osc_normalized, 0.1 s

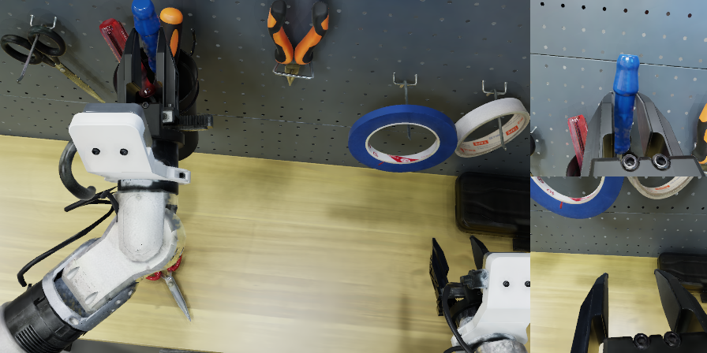R 311 -192 189, 91 16 -38, 17 -99 -1, 40. L 399 136 411, 96 13 25, 12 -99 6, 18. Camera 119 2 826, 37 4 -93, 12 -99 0

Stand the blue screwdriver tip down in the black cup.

[0.000, 0.000, 0.000, 0.000, 0.000, 0.000, 0.05, -0.003, 0.001, -0.064, 0.003, 0.011, 0.001, 0.91]
